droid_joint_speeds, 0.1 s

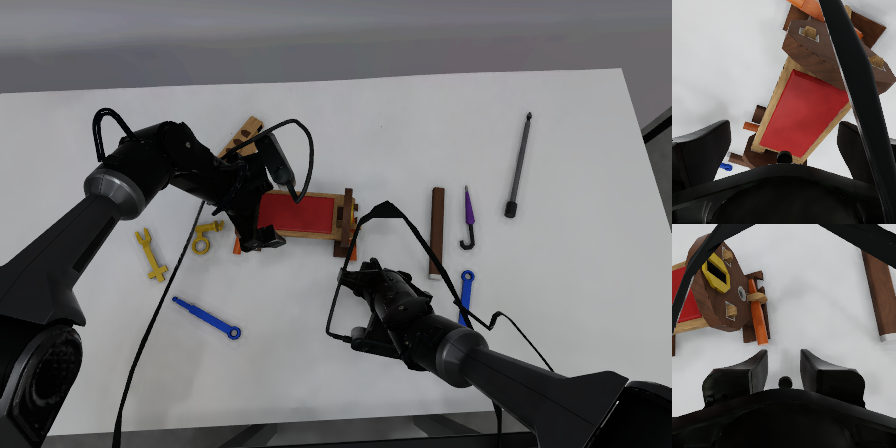R joints 41 120 -53 -73 15 -48, 322 -48 66, 50 12 -86, -23 -94 -27, 30. L joints -15 125 -91 -27 58 75, 408 115 133, -1 -40 -92, 97 23 -12, 92. Camera 177 18 774, 31 -1 -95, -3 -100 0

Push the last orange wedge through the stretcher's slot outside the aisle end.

[-0.52, -0.13, 0.28, 0.36, -0.77, 0.33, 0.54, 0.21, -0.38, 0.44, -0.10, -0.02, -0.96, 0.07]
